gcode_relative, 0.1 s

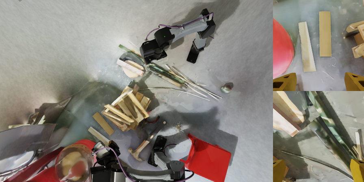R 264 -136 179, 4 4 -100, -67 -74 -6, 78. L 316 455 213, 52 -24 -82, -40 -91 2, 57. Camera 233 219 1007, 6 -15 -99, -92 -39 0

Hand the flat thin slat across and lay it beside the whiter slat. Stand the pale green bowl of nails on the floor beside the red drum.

M2
